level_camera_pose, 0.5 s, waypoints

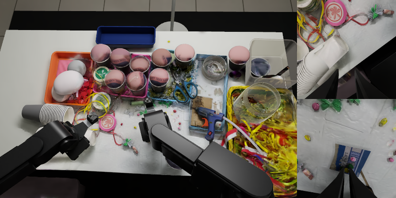R -11 894 204, 0 100 0, 97 0 25, 8. L -252 804 154, 7 100 7, 70 0 -71, 28. Camera 932, -4 93 35, 100 4 0
R497724301500600500597500525008 L437701288507600507570500429028

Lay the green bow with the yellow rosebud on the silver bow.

R497726301500600501597500525002
